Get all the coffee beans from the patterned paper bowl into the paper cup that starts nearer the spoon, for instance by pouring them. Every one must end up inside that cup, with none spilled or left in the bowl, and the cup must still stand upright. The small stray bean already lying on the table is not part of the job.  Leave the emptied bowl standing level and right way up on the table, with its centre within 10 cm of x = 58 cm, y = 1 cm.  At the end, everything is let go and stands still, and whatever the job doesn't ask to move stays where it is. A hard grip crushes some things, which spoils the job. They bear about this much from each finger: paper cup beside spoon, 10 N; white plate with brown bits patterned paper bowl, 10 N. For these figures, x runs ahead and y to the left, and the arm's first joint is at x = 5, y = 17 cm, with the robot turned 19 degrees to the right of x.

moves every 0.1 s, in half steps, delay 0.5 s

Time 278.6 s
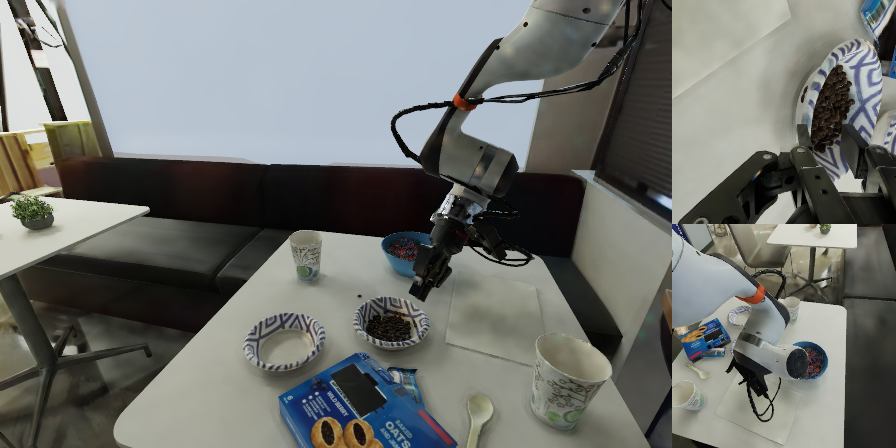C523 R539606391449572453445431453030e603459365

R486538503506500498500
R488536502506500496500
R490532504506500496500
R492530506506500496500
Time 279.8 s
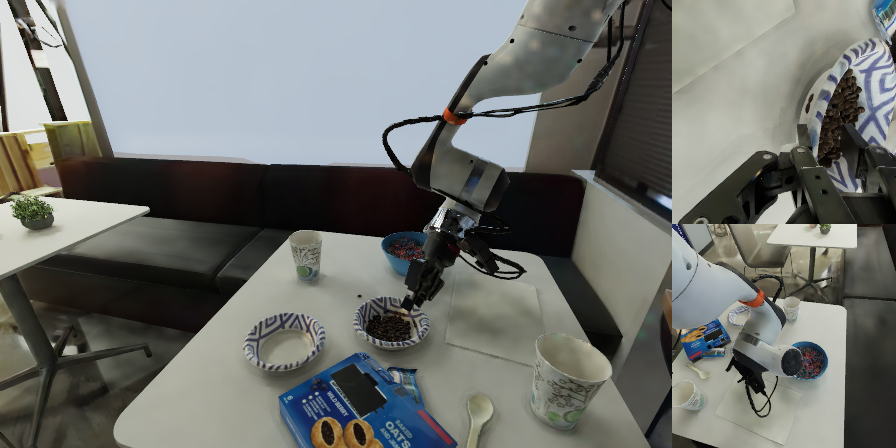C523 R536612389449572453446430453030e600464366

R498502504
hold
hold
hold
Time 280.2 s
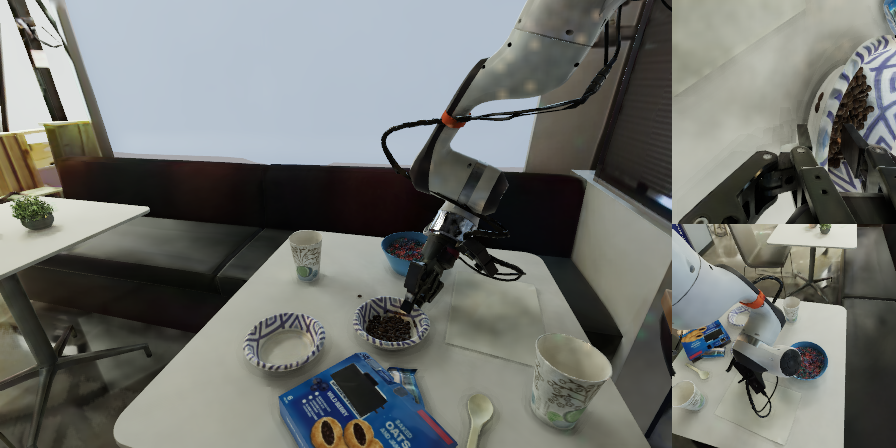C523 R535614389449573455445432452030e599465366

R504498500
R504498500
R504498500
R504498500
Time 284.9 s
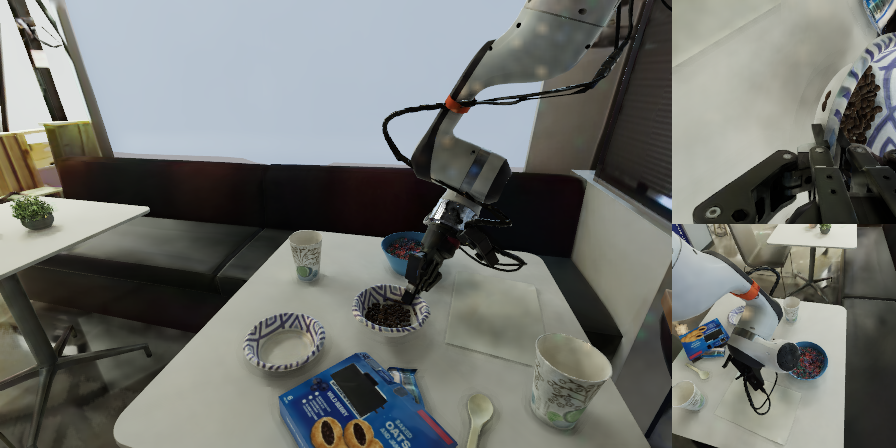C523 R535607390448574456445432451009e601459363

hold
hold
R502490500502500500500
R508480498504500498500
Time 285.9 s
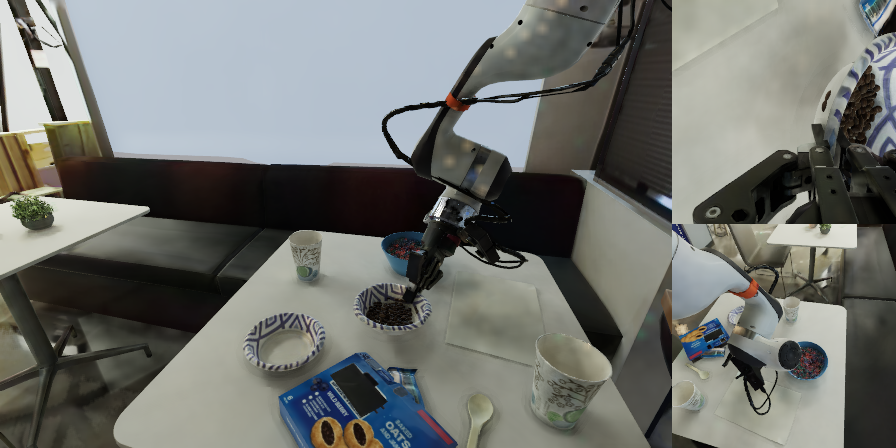C523 R536606390450574456444433451009e602457362

R580396461523474467500
R586400456525474467500
R596410452527474467500
R604416452527474469500
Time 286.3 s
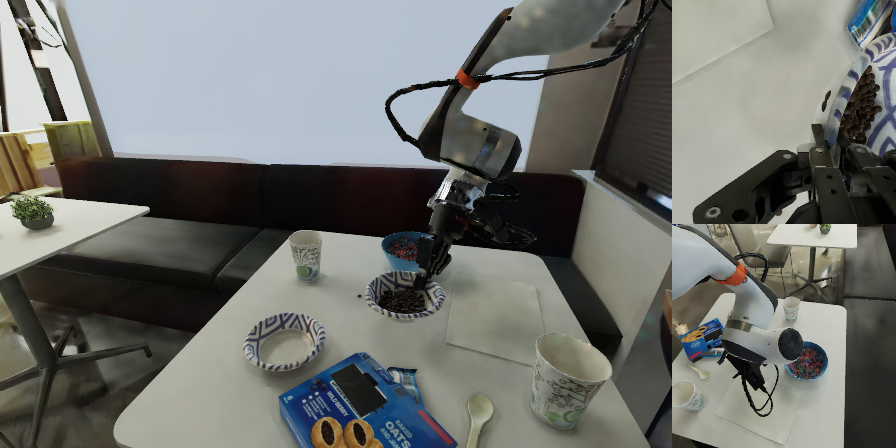C523 R543595390459579455444439443009e606449355

R614426449529474471500
R620432447531474473500
R628442443533474475500
R632448438533472477500
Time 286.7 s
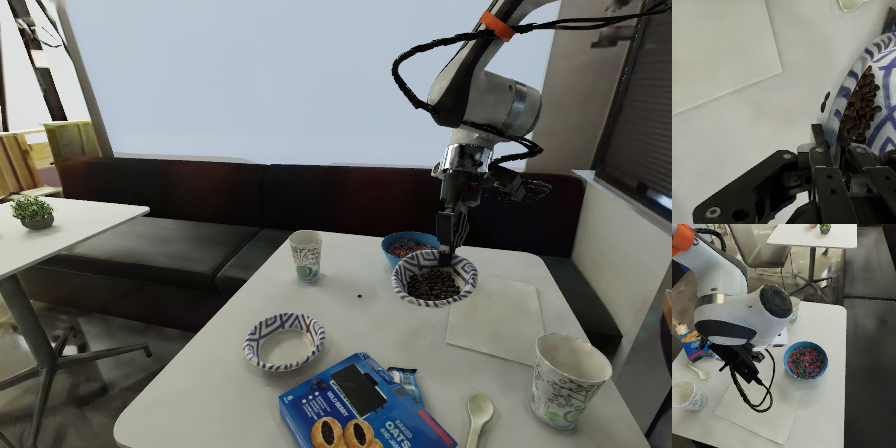C523 R554580386482590460444457429009e613437342

R626462441529478485500
R618470445526482491500
R602482454518488499500
R591488464514492501500
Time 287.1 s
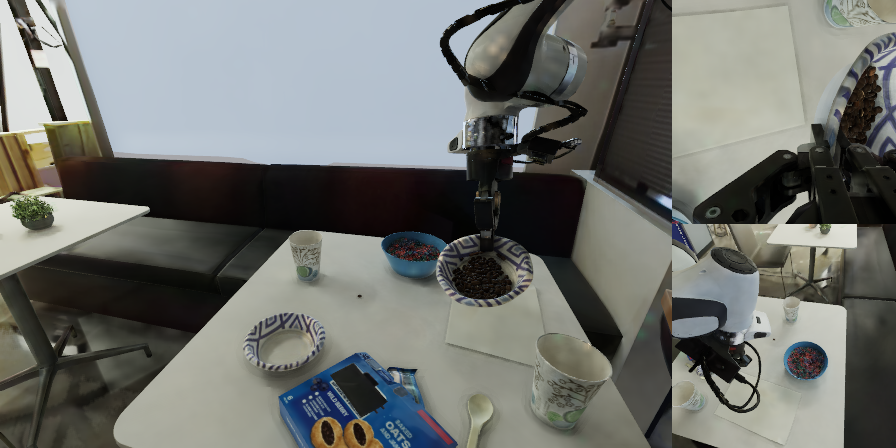C523 R570571380502595469448475418009e624429331

R569494475510496506500
R551498484508498506500
R526500493506498506500
R510500500506498506500
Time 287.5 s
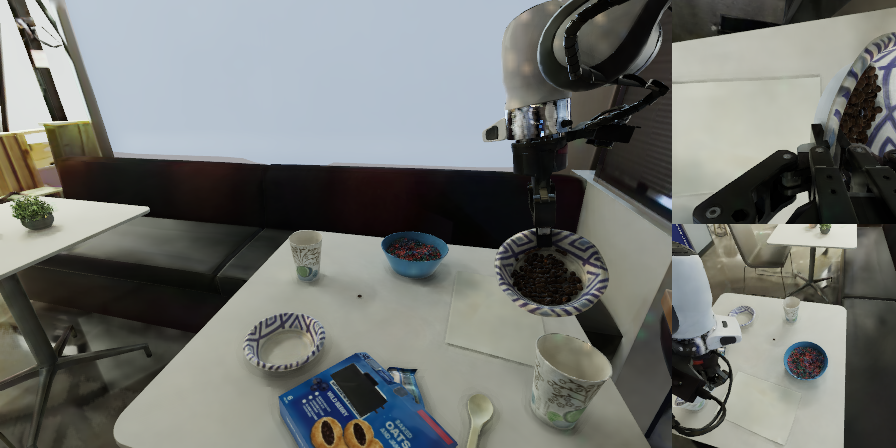C523 R589566372517597482456491411009e640425318

R500500506504498506500
R496502508504498506500
R496502510504498506500
R496504510504498504500
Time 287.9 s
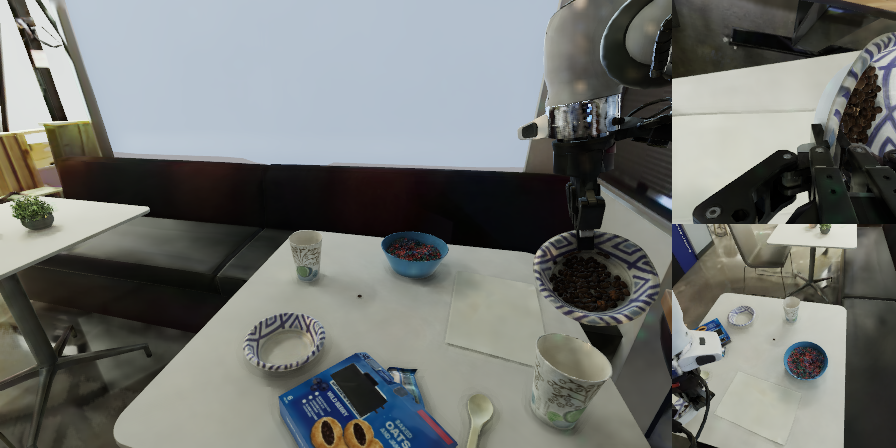C523 R601565367518597485458494410009e651424310

R496504508
R498502506
hold
hold
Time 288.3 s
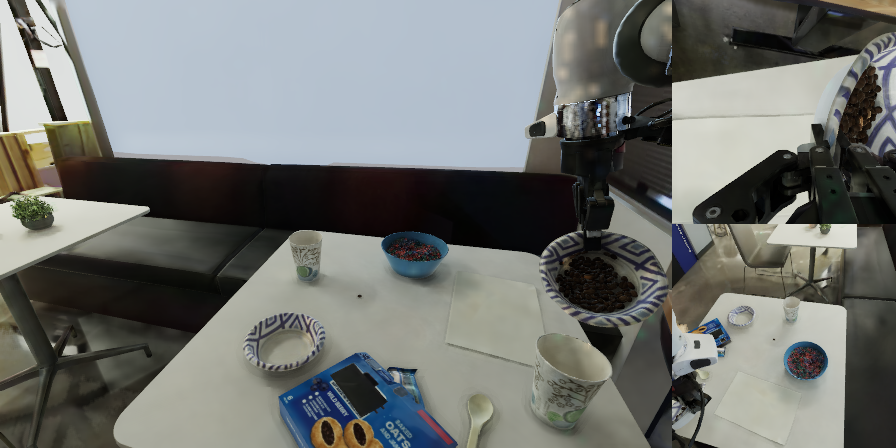C523 R601564367517597486458495410009e653425308

hold
hold
hold
hold
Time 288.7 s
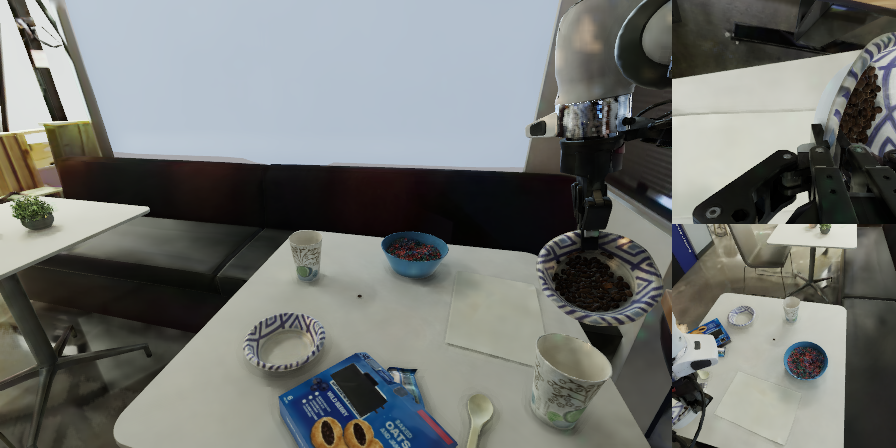C523 R601565368516598487458495410009e653425308

hold
hold
R492502490502500498500
R483502481506500496500
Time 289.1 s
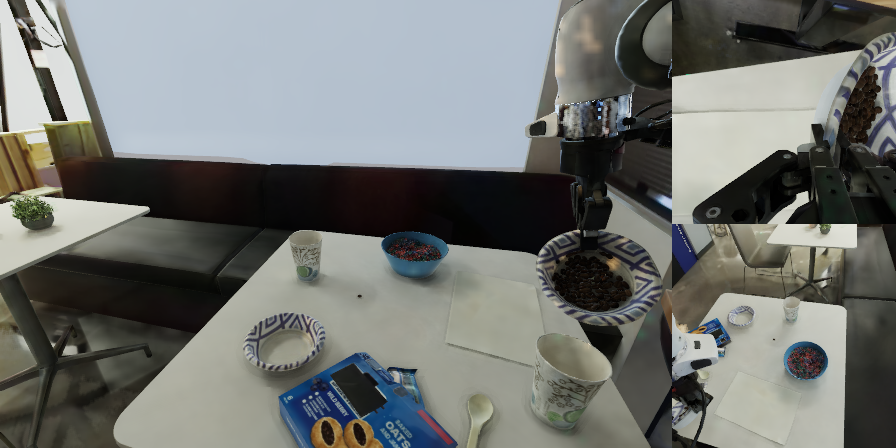C523 R601565368516598488459495409009e652425308

R477502471512502492500
R473500469516504489500
R477498473514504491500
R479498477514504491500
R483496481514504491500
R485498483514504491500
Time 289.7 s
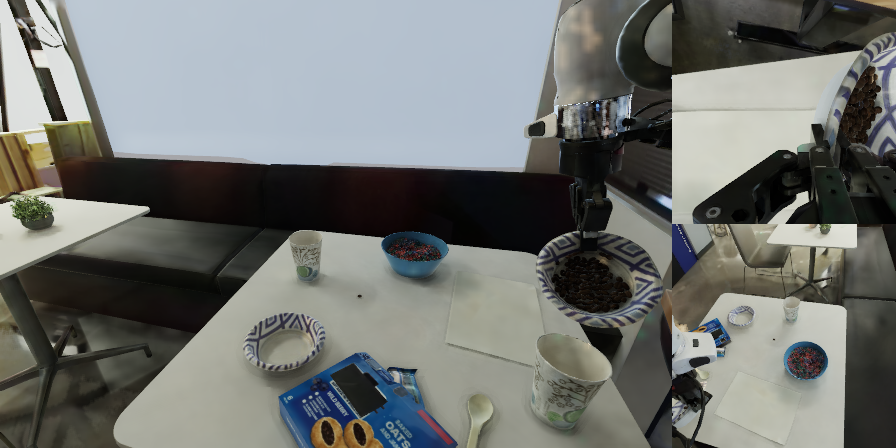C523 R600565367518598490460498409009e652425307

R485494483516504489500
R485490483516504489500
R489488484514504489500
R491488484512504490500
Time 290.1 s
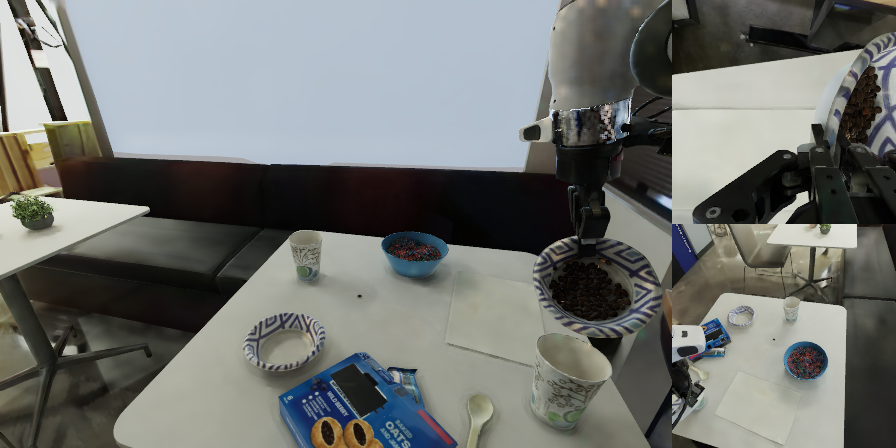C523 R597565363522597496460506409009e651425305

R498488488508504492500
R502490490506504492500
R504490492504504494500
R504490494502504494500
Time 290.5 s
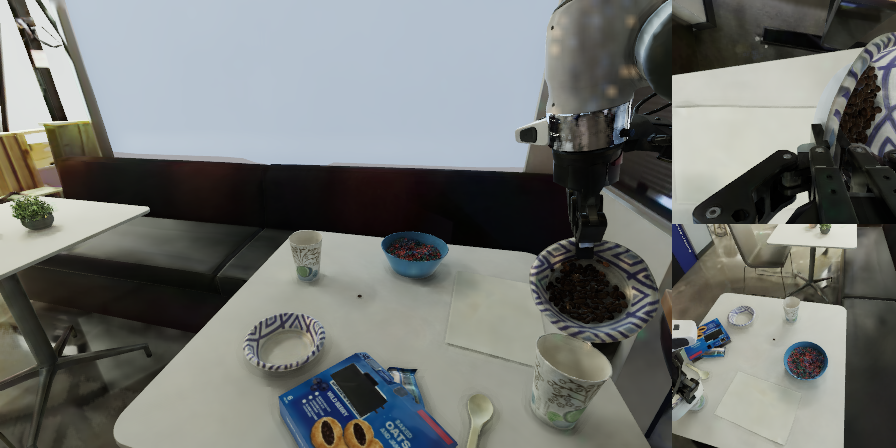C523 R595565362526597502460513409009e650425304

R504492494502504496500
R504492494
R502492494
R500494496
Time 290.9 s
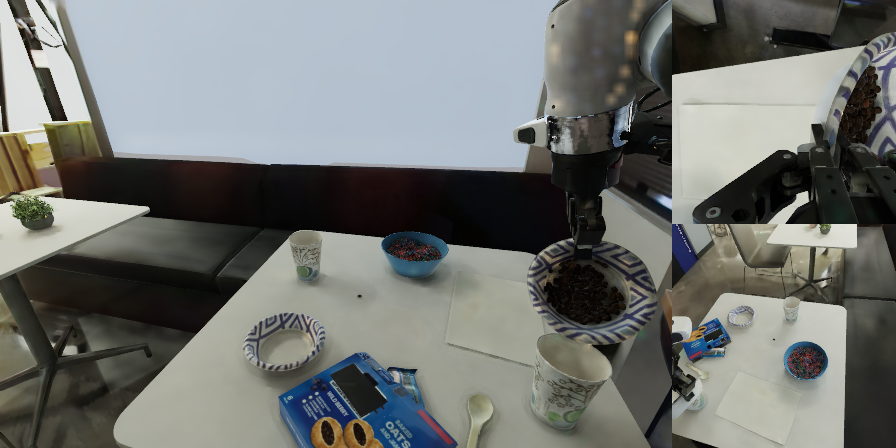C523 R594564361528596506460517410009e650425303

R498496500
hold
hold
hold
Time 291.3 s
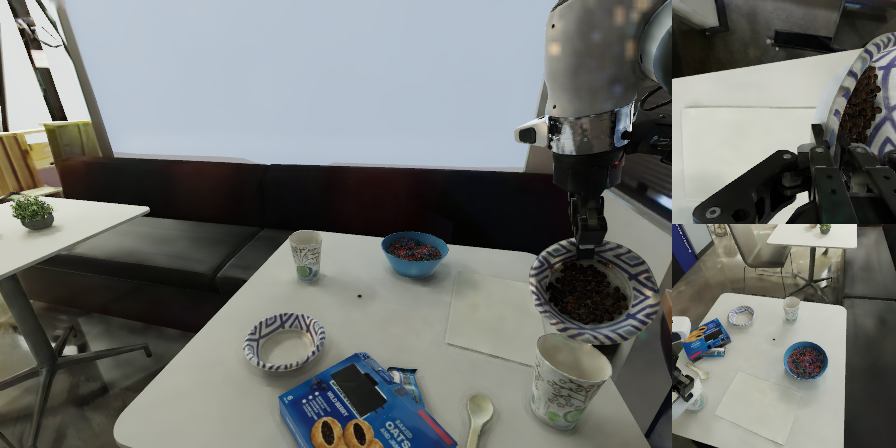C523 R594564360529595506459518410009e650425303

hold
hold
hold
hold
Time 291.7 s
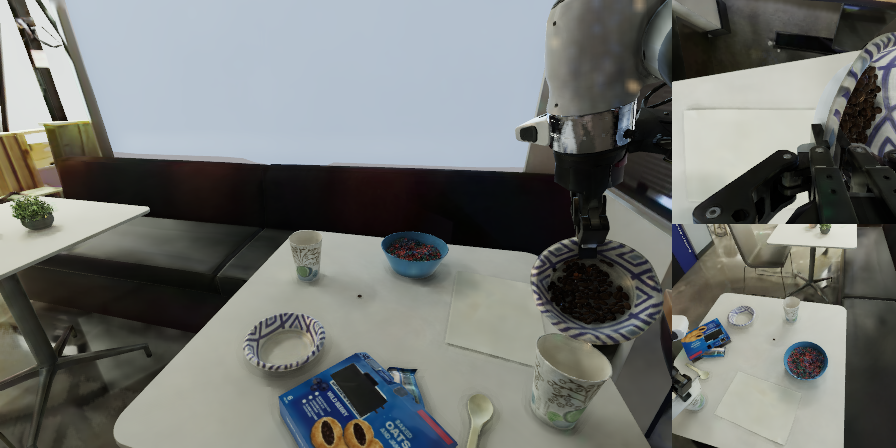C523 R594563360530595507459519411009e651425303

hold
hold
R498500496500498496500
R496498494504498494500
R492496492508500492500
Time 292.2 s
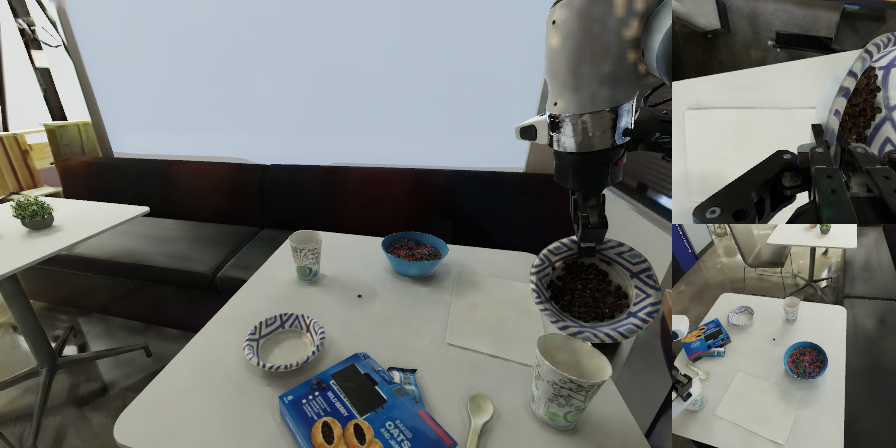C523 R594563360529595506459519411009e651425303

R490494490512500490500
R490492488514500489500
R487492487514500489500
R487492487516502489500
R489492486515502487500
R489492486515502487500
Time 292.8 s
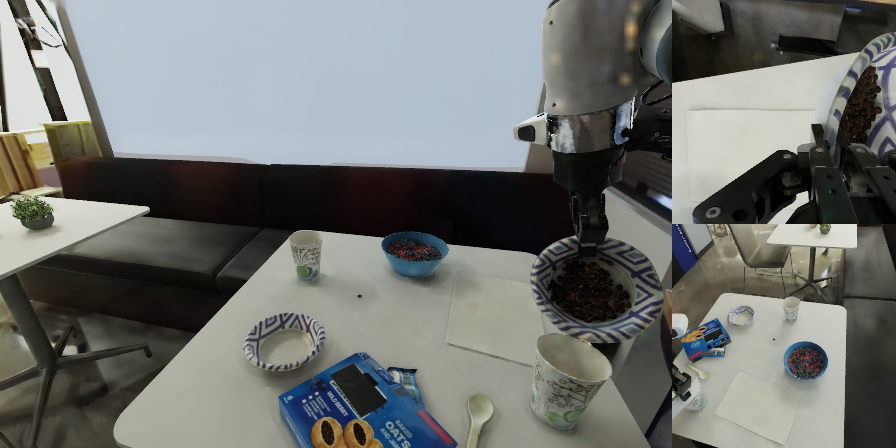C523 R594562360532594509460522411009e651425303

R487492487515500487500
R487492485516500489500
R487494485516500489500
R487494485514502489500
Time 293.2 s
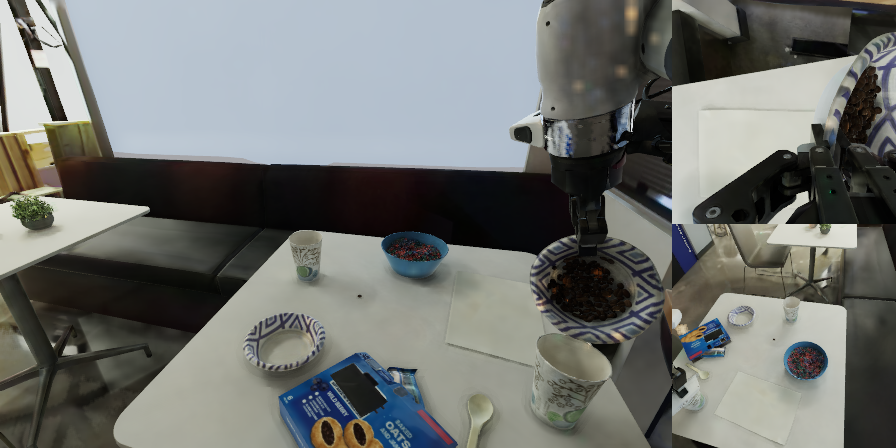C523 R592561358537592515461530413009e649425303

R489494484513502487500
R487496485515502487500
R485496483515502487500
R485498481517500487500
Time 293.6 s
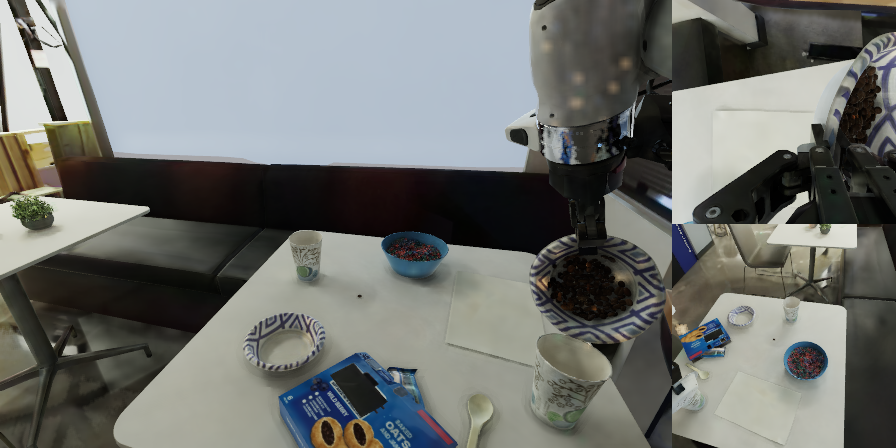C523 R591559356541589521463537415009e647425302

R485498481517500485500
R485498481517500485500
R485498479515502485500
R483500479515502485500
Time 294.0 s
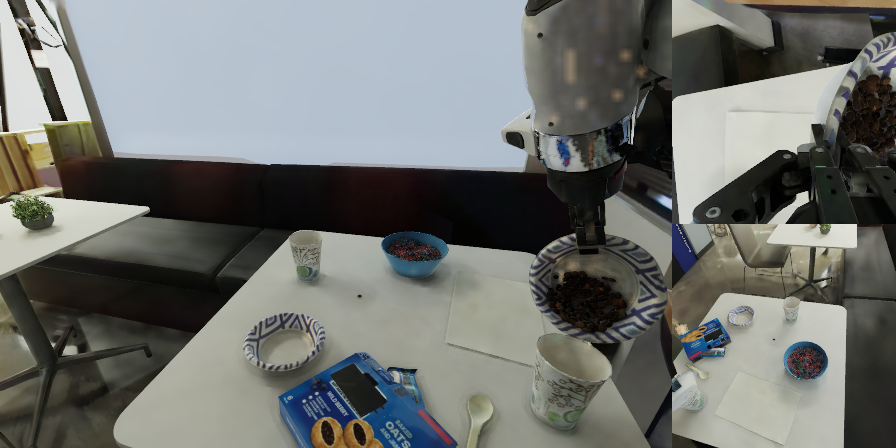C523 R590558354546585526465545418009e645424303

R483500479515502487500
R483502479517502487500
R485502477517500485500
R485504477515500485500
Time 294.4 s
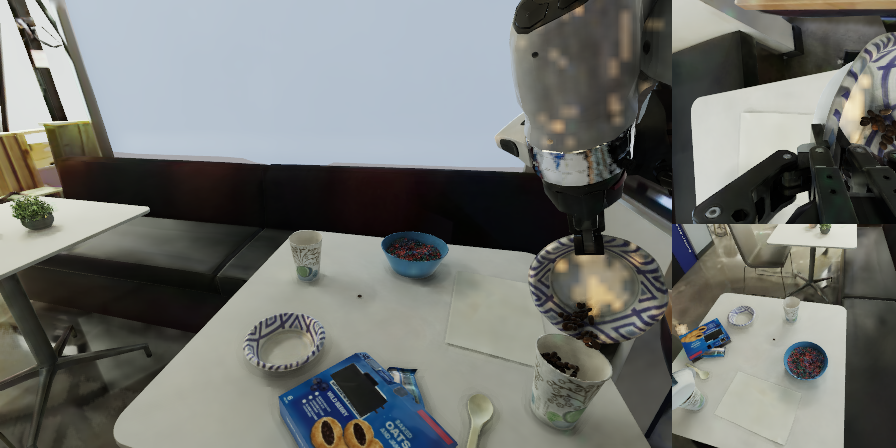C523 R587557352552578534469555422009e640424304

R485504477515500485500
R483506475515502485500
R483506475517502485500
R487508479512502490500
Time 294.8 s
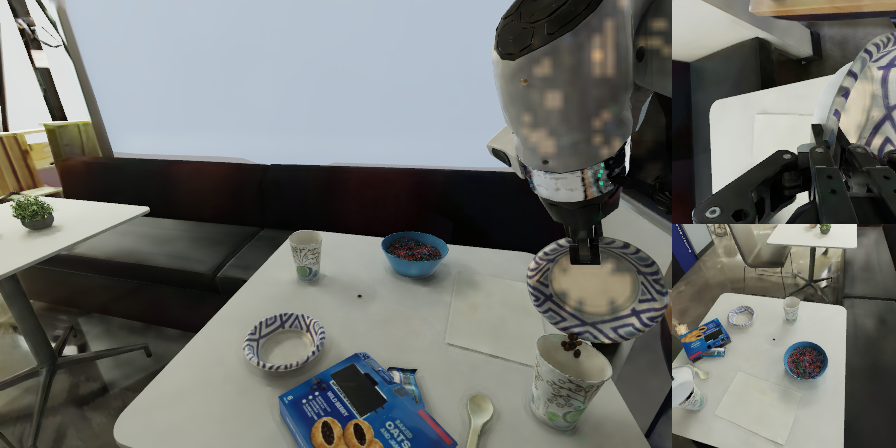C523 R585555350557572541472563427009e634425307

R487508479512502490500
R489508480512502490500
R489506480512500490500
R487506477512500490500
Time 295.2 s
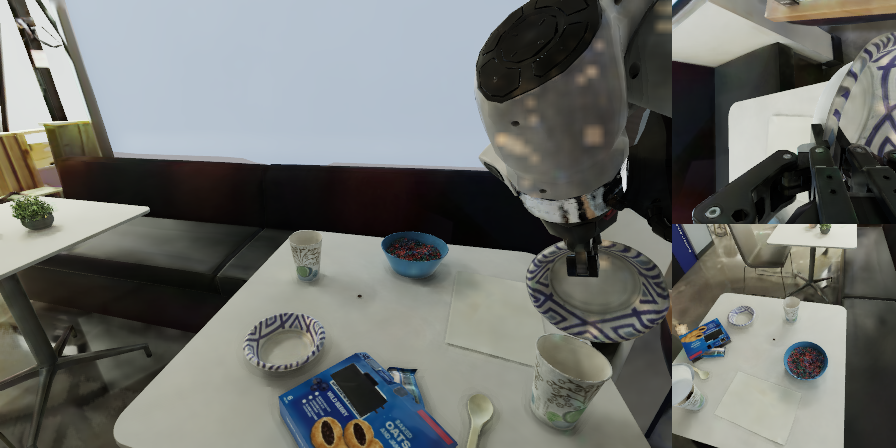C523 R584555348561565546476570432009e628426309

R487508477511500488500
R489506478510500490500
R493508482506500494500
R495508486
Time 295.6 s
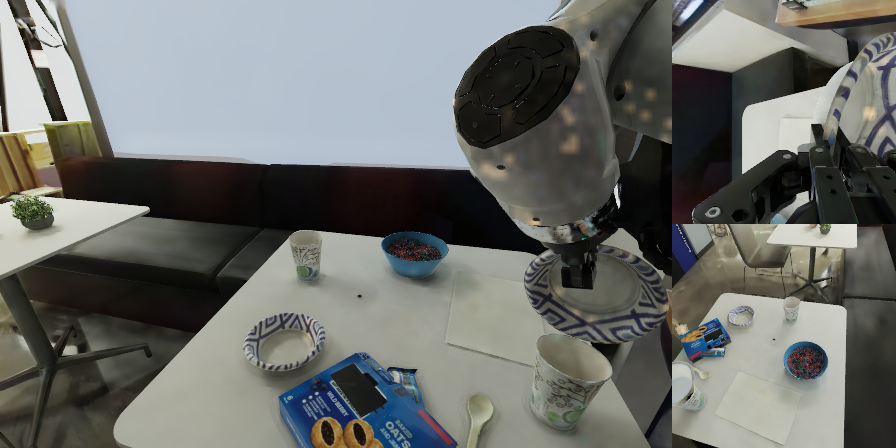C523 R582555346564558550480576438009e620428313

R500504490
R502502492
R502500492
R502502492
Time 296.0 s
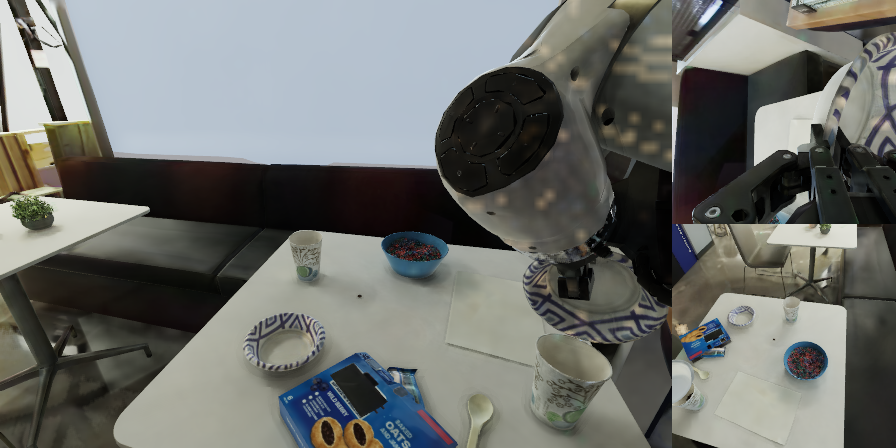C523 R580555344566553553483580442009e615429315

R502502494
R504502498
R504502500
hold
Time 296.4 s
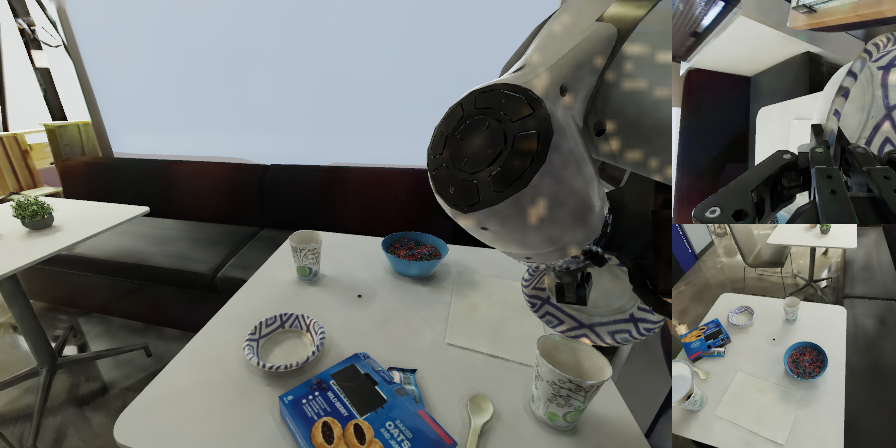C523 R580556343567551554484580442009e612430316

hold
hold
hold
hold
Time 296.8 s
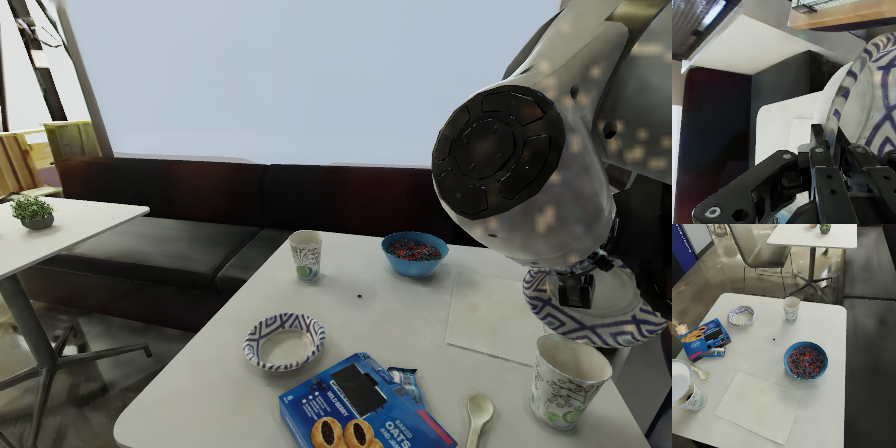C523 R580556342567551554485580443009e612430316

hold
hold
hold
R501488520492502504500
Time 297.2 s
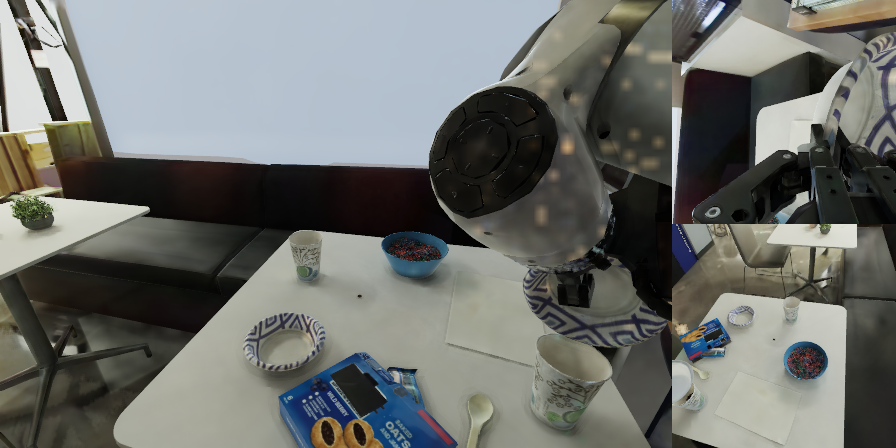C523 R580556343567551553484580443009e613430316

R502476540486504509500
R495474566475508519500
R488474587465510529500
R486480593460512538500
R488488593460514540500
R486498585462514542500
R481508577464514542500
R475518571464514542500
R469524567466514541500
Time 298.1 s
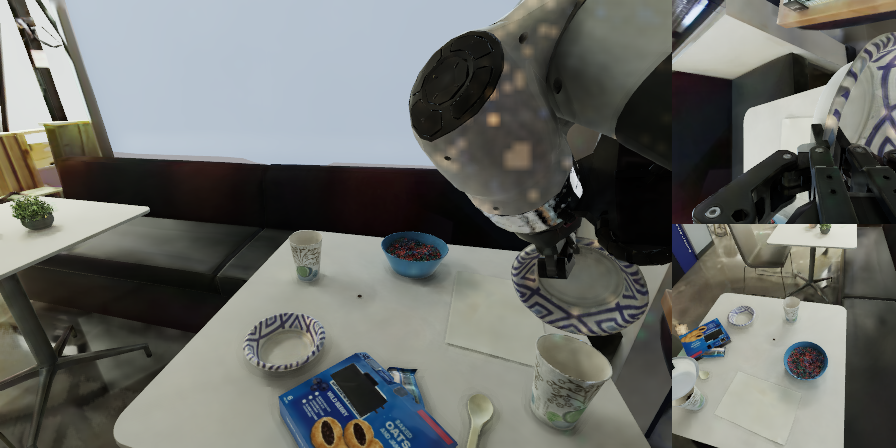C523 R578553353565564541473570434009e619428316

R463530568468516543500
R455532568468516543500
R449538566470516545500
R447546566470516545500
